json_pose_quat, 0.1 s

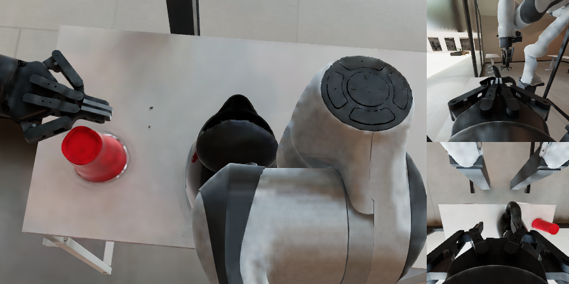R 313 -90 275, -2 4 -100, 0 100 4, 70. L 402 168 300, -15 -98 -14, -99 15 0, 1. Camera 133 -3 1019, 32 3 -95, 8 -100 0
{"right": {"position": [0.313, -0.090, 0.275], "rotation": [0.012, -0.002, -1.000, -0.021], "gripper": 0.070}, "left": {"position": [0.402, 0.168, 0.300], "rotation": [0.498, 0.490, -0.573, 0.429], "gripper": 0.001}}

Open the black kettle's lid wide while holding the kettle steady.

{"right": {"position": [0.306, -0.122, 0.290], "rotation": [0.000, -0.007, -1.000, -0.001]}, "left": {"rotation": [0.498, 0.491, -0.572, 0.429], "gripper": 0.000}}
